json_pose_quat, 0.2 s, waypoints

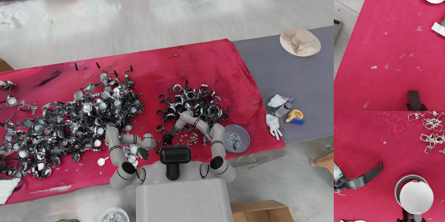R 270 36 87, -30 49 -82, -86 -51 1, 11. L 244 81 31, 8 -15 -99, 86 51 -1, 17. Camera -170 31 1421, 47 -2 -88, -6 -100 -1
{"right": {"position": [0.270, 0.036, 0.087], "rotation": [0.145, -0.829, 0.472, 0.262], "gripper": 0.011}, "left": {"position": [0.244, 0.081, 0.031], "rotation": [0.073, 0.493, 0.866, -0.045], "gripper": 0.017}}

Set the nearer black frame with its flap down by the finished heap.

{"right": {"position": [0.267, 0.040, 0.082], "rotation": [0.152, -0.827, 0.474, 0.262], "gripper": 0.000}, "left": {"rotation": [0.073, 0.494, 0.865, -0.045], "gripper": 0.000}}
